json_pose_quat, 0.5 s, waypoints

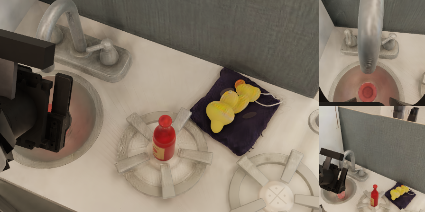R 211 138 35, 72 3 -69, 9 -100 4, 60. Camera 20 -119 655, 40 17 -90, 40 -92 0
{"arm": {"position": [0.211, 0.138, 0.035], "rotation": [0.004, 0.918, 0.048, 0.392], "gripper": 0.060}}

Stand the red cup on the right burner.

{"arm": {"position": [0.229, 0.149, -0.015], "rotation": [-0.014, 0.916, 0.045, 0.399]}}
